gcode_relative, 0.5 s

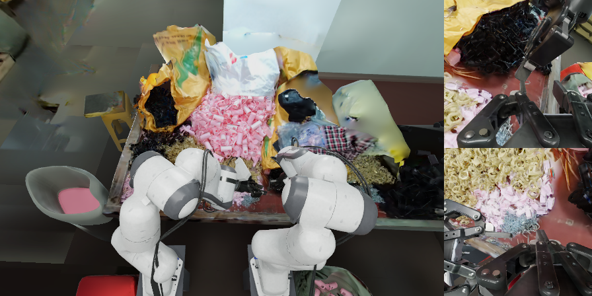R 337 -274 94, 1 49 -87, 5 -87 -49, 0. L 316 -232 125, -2 -88 -48, -86 -23 45, 44. Camera -143 2 1241, 54 -2 -84, -1 -100 2

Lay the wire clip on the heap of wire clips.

T1 G91 G1 X0.3 Y0.2 Z-0.6 A0.1 B0.2 C-0.2 S0.4
T2 G91 G1 X0.1 Y-3.5 Z-2.6 A0.0 B-0.1 C0.1 S42.6
